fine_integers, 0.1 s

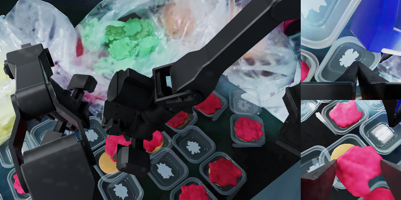R 297 -5 64, 45 35 -82, 62 -79 0, 56. L 408 -5 35, -16 -30 -94, 35 -91 23, 0. Camera 26 210 635, 40 -48 -78, -78 -62 -1
29727,-455,6399,-26723,-9242,-8344,5612,40814,-541,3492,28167,4739,-2973,0

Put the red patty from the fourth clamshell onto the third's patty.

28765,-3528,8539,-26699,-9295,-8326,5204,40813,-539,3506,28169,4741,-2977,0
